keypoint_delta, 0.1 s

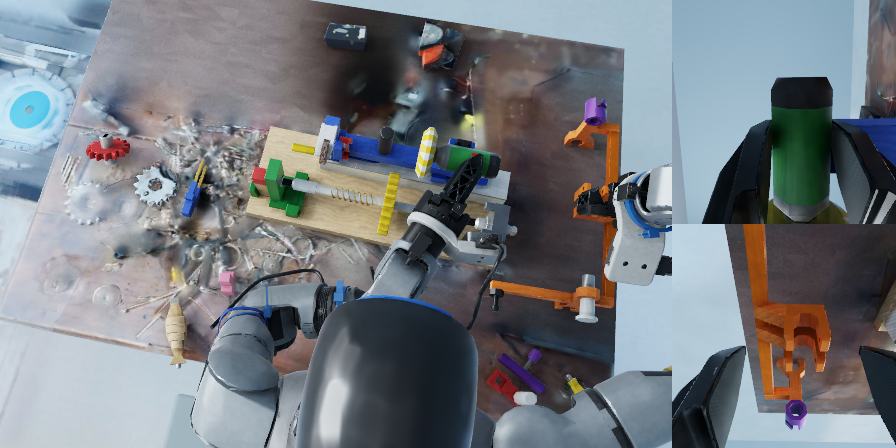R 340 732 259, 4 97 24, -99 0 16, 65. L 168 705 304, 57 -3 82, 0 100 3, 30. Camera 859, 0 95 31, 100 0 0

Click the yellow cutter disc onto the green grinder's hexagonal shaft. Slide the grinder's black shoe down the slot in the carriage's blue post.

R500500500495501501504500499 L500502500500488499500517501
